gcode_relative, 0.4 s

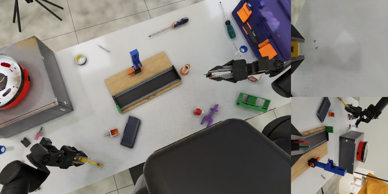R 265 -290 234, 29 91 -31, 95 -25 17, 18. L 134 379 62, -38 -33 -86, 66 -75 0, 22. Camera 158 49 893, 18 -7 -98, -36 -93 0

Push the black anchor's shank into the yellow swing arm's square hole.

T1 G91 G1 X0.0 Y0.0 Z0.0 A0.0 B0.0 C0.0 S0.0
T2 G91 G1 X-0.2 Y0.2 Z-1.9 A0.0 B-0.3 C-0.1 S0.0
